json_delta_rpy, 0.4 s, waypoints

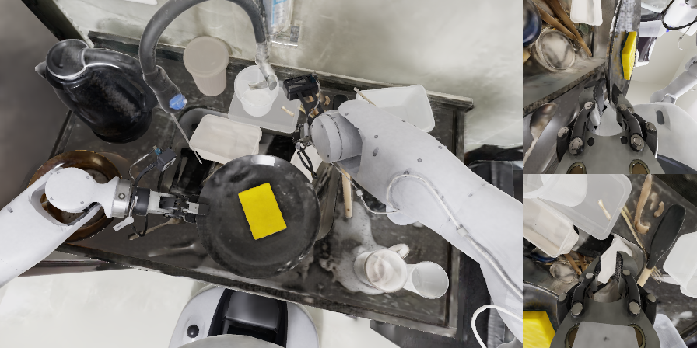R 550 -27 178, 36 23 -90, 48 -88 -3, 25. L 320 165 194, 11 -91 -41, 4 -41 91, 8. Camera 245 19 859, 26 5 -96, 20 -98 0

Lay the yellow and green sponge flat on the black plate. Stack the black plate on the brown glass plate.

{"right": {"position": {"x": 29.7, "y": 2.6, "z": -16.8}, "rotation": {"roll": 1.7, "pitch": -2.4, "yaw": 0.9}, "grip": 0.20}, "left": {"position": {"x": -21.3, "y": 37.8, "z": 0.3}, "rotation": {"roll": 0.9, "pitch": 1.0, "yaw": 5.8}, "grip": 0.00}}
